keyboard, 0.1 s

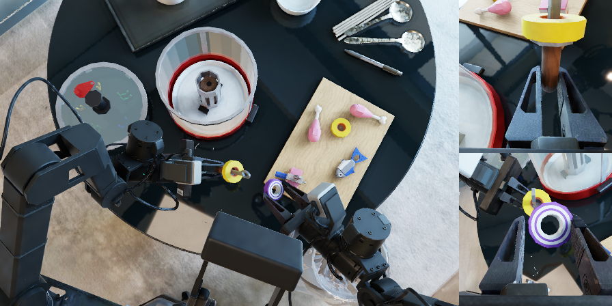R 87 763 54, -65 36 67, 76 35 55, 38. L -21 860 106, 92 39 3, -6 21 -98, 15. Camera 960, 0 99 16, 100 0 0

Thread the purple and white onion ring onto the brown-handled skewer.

R> a2 s2 j1 x6 L> x15
